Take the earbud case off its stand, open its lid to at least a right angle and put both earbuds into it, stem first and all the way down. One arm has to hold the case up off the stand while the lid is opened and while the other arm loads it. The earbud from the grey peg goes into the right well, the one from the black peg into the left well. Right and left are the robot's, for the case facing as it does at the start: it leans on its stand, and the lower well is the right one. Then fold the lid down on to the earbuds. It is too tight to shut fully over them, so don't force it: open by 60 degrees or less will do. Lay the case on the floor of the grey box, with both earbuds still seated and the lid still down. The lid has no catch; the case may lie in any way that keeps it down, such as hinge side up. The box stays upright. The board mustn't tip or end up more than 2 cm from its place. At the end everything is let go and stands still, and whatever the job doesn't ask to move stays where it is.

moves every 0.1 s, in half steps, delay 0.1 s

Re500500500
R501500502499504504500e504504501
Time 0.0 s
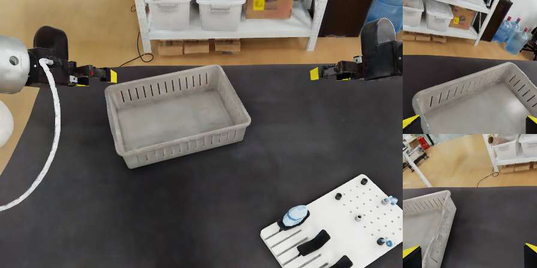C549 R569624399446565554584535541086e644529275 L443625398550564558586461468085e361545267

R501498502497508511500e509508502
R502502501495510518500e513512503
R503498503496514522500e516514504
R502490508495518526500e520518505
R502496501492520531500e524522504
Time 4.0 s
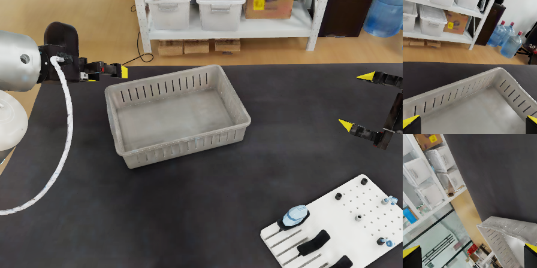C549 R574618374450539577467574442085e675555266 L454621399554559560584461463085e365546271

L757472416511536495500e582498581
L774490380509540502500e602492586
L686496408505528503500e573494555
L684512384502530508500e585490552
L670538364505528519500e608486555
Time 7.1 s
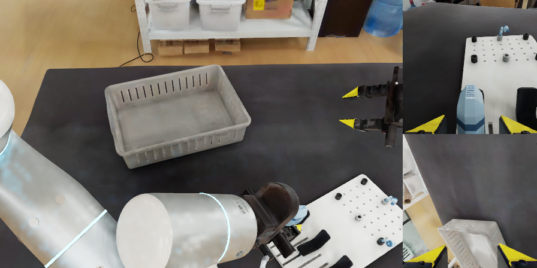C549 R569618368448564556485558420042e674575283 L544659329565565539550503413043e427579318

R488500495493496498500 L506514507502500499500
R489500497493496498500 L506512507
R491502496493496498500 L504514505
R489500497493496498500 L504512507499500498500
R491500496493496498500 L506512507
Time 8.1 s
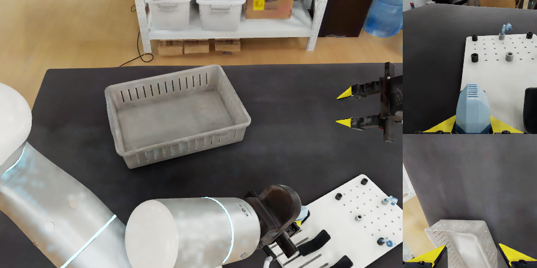C549 R567618366448571548490551415042e669576289 L547662331566563540550503413023e428585319

R496502499 L498504501498500501478
L498504501500500500478
L498504501
L498504501
L498504501
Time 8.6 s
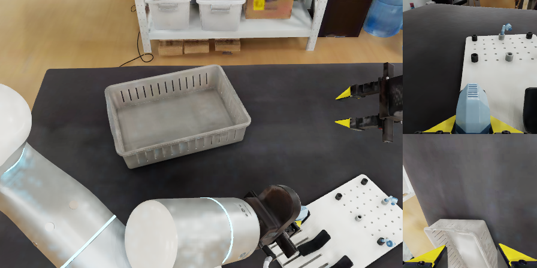C549 R567618366448571548491551415042e669576290 L547663331566563540550503413023e427585319

L498504501
L498504501
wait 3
R494500491489496497500 L498476501
R488500485479492491500 L498450501
R476498490477490492500 L492430517501508498490
R473498493477490492500 L488418532503516495490
R480500495481492493500 L475428546503512495490
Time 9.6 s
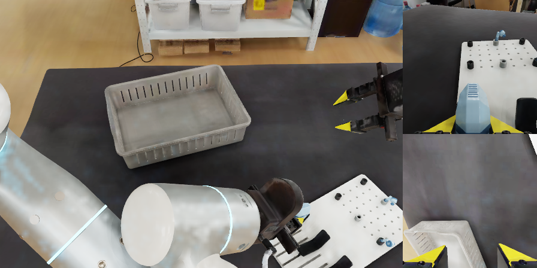C549 R565619362450580534499539408042e662577296 L547657331568565535545501411023e423577317

R480500495483492492500 L468432556504514493490
R481500491481492491500 L465440561504520493490
R479500491479492491500 L453442577502518493490
R477502492477490492500 L451438586504516493490
R475502490475490490500 L451434586504516493490
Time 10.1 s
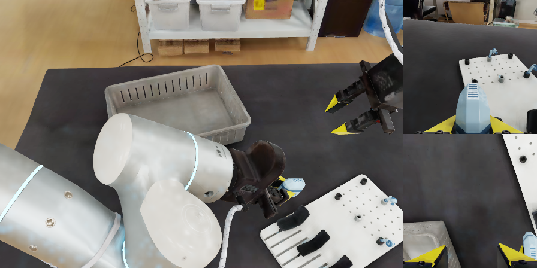C549 R561619358455588515510522403042e650578306 L542646340577561519526498403023e404563309

R478504496481494493500 L457452570505510496490
R461510492481492493500 L469468552506500498490
R449516481476490490500 L489484520
R438522484485492492500 L499492504
R442524491495496497500 L501496502
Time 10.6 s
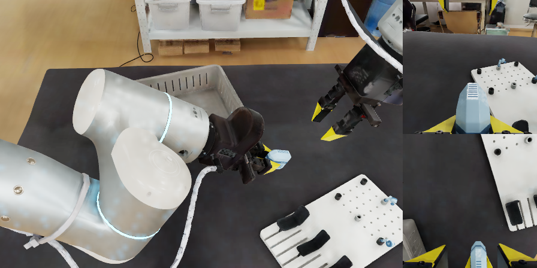C549 R554621354462592495518502402042e636580314 L536639350580559515519499402023e395554302

R456516491 L501496502
R474510495 L501496502
R479508493 L500496500
R480510495
R479510493
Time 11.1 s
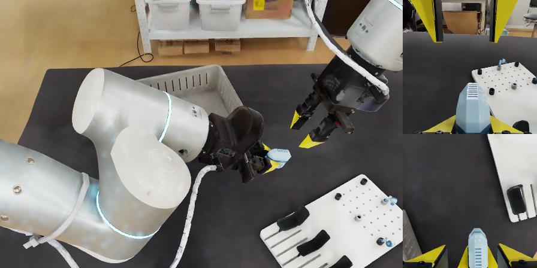C549 R545624353462592493519501402042e629581317 L536638350580559515519499402023e395554302

R482508495
R486506495
R489506497
R489506497
R489506497
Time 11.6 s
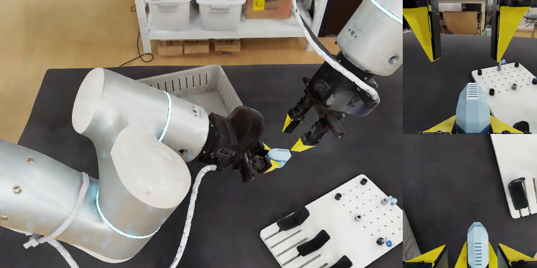C549 R542625353462592493519501402042e627582317 L536638350580559515519499402023e395554302

R488504495
R493504496
R495502497
hold
hold
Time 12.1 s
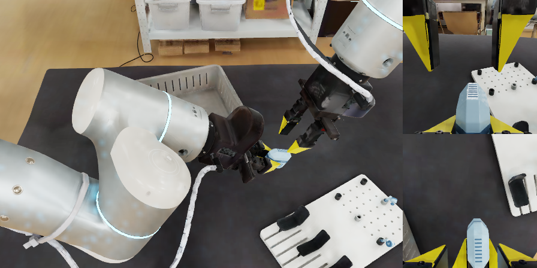C549 R540626352463592493519501402042e626582318 L536638350580559515519499402023e395554302

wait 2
R493518498501500498500
R486534494503502495500
R483536492
R486528495
R493518504
R494512510
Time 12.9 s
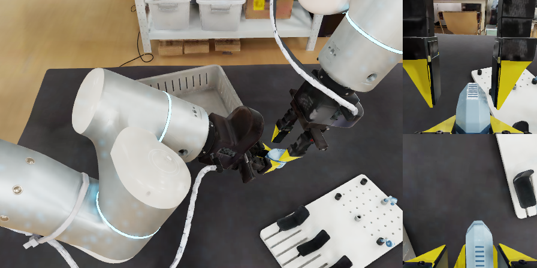C549 R537632352464593495519502402042e624583318 L536638350580559515519499402023e395554301

R499504511
R502498508
R504492505
R505488505
R505486509
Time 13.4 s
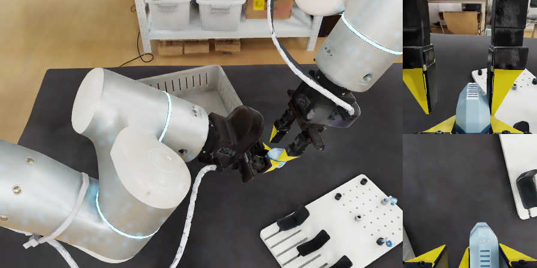C549 R537633353465593494519501402042e623584319 L536638350580558516519500402023e395554301

R505484511
R504484515
R503486518
R501488520
R499492521
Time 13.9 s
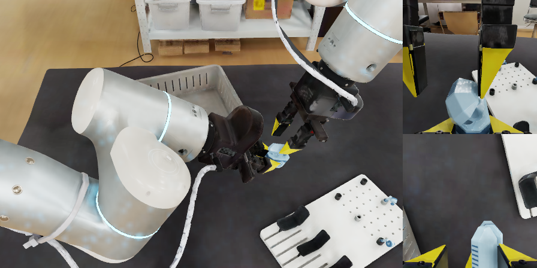C549 R538630355465593495519502402042e622583319 L536638350580559516519500402023e395554301

R496496524
R495498526
R496500518
R508488508
R521474501
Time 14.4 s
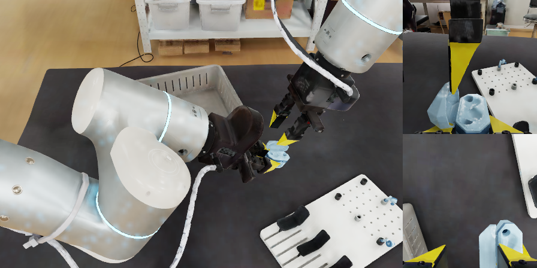C549 R537629359465593495519501402042e619583320 L536638350580559515519500402023e395554301

R517476502
R509484504
R502494501
R502496501
R502496501
hold
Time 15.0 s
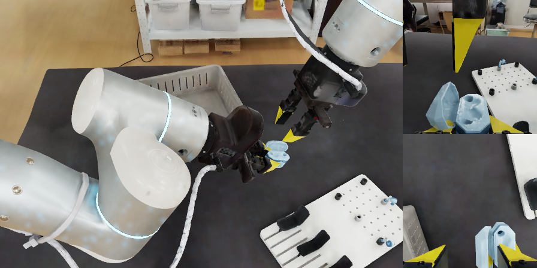C549 R540626359465593495519501402042e620582319 L536638350580559515519500402023e395554301

hold
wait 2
R522508504504490499490
R542518509509480495490
R563526504511476495494
R568528492513474494500
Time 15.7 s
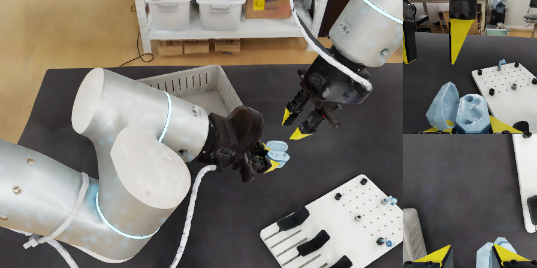C549 R545628360467594496529506404033e623583319 L536638350580559515519500402023e395554301

R555522489509482495500
R554520483509482495500
R561524479511478495500
R562524477509480495500
R564524474509480495500
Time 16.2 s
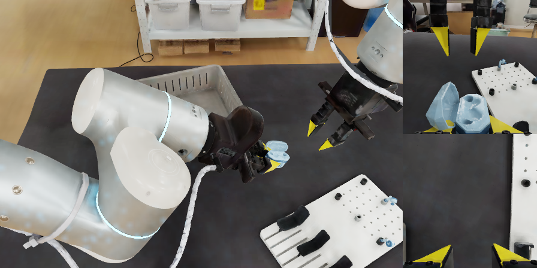C549 R559634358471596499547513413033e636584315 L536638350580559515519500402023e395554301

R565528474511476495500
R560524475511478495500
R562524475511480495500
R565526474511478495500
R562524475509480495500
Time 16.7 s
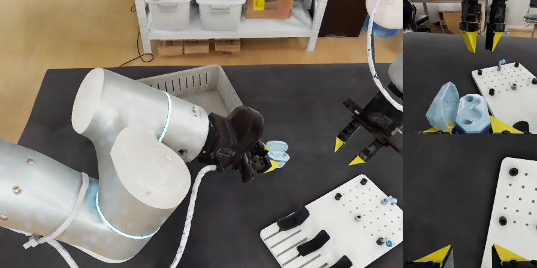C549 R574639353475597503564519426033e649584308 L536638350580559515519500402023e395554301

R562526475509480495500
R565526474511476495500
R562524477509480495500
R562524477509482495500
R558524478511480495500
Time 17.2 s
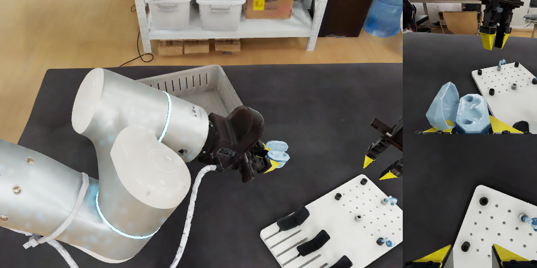C549 R589645348478597508578522442033e662586299 L536638350580559515519500402023e395554301

R554522477509484495500
R538516481506488498500
R531512485504490499500
R526512489503492497500
R522510490503494497500
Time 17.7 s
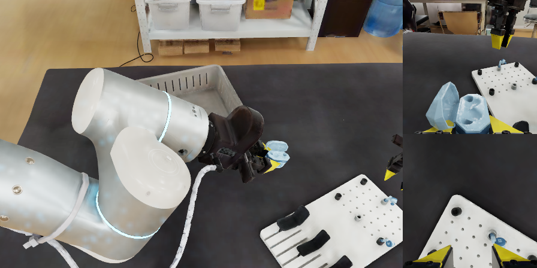C549 R599649345480597511585523453033e670586291 L536638350580559515519500402023e395554301

R518508491504494499500
R515506494504494499500
R513506494
R511506495502496499500
R511506495502494499500
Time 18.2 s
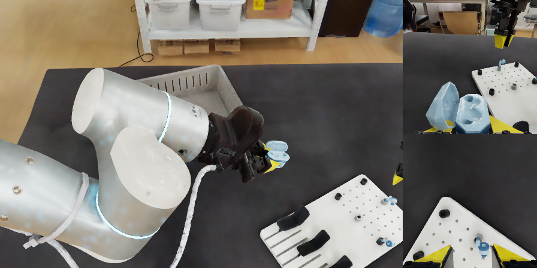C549 R603651343480597513588523458033e673587288 L536638350580559515519500402023e395554301

R511506495
R507506496502498499500
R503504497
hold
hold
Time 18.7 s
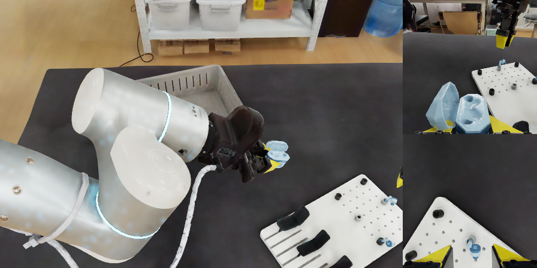C549 R605652342480597513589524460033e675587286 L536638350580559515519500402023e395554301

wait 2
R496518499
R494532500502500499500
R493538496
R492534494500498500500
R495522495
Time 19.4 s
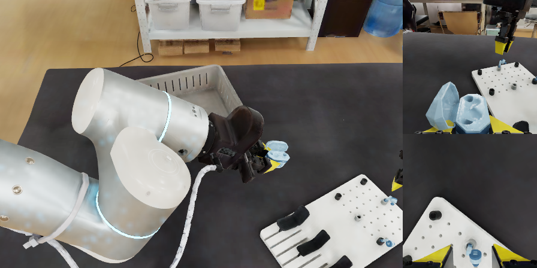C549 R604656343480597515589524461033e675588286 L536638350580559515519500402023e395554301

R495518497
R496516499
R496518499
R496516499
R496516499
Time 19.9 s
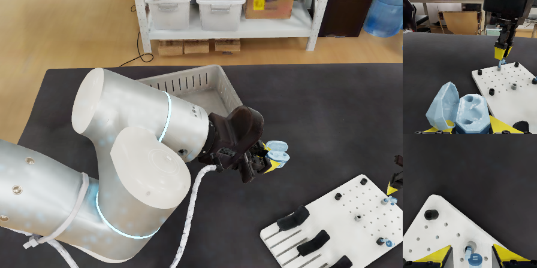C549 R603660343480597515589524461033e675590287 L536638350580559515519500402023e395554301

R496516501
R496516499
R498512499500500500476
R499506498500500500476
R499504498498500501486
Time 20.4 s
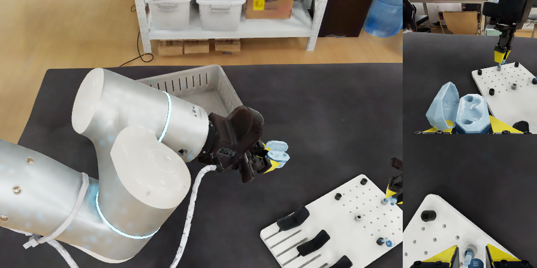C549 R602662343480597516589525461019e675591287 L536638350580559515519500402023e395554301

R499504498498500501493
R499504498498500501493
R500502500500500500493
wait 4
R500500500498500499490
R500496500
R498494501497500497490
